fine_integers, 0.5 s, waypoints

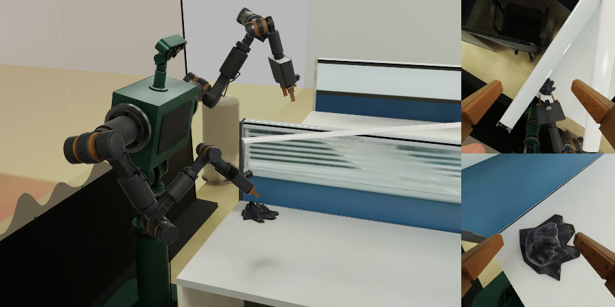R 368 132 96, 48 52 -71, 74 -68 0, 72. L 470 260 448, 23 17 -96, 57 -82 -1, 72. Base. Camera 952 -1669 939, -33 88 -34, 94 35 0
36835,13182,9627,-24297,-10647,-9977,7163,46990,25954,44774,-28801,-8994,-4235,7197,0,0,0

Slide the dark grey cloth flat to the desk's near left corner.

34740,11023,11355,-24199,-10720,-10048,7196,46990,25953,44774,-28795,-8986,-4232,7131,0,2,6
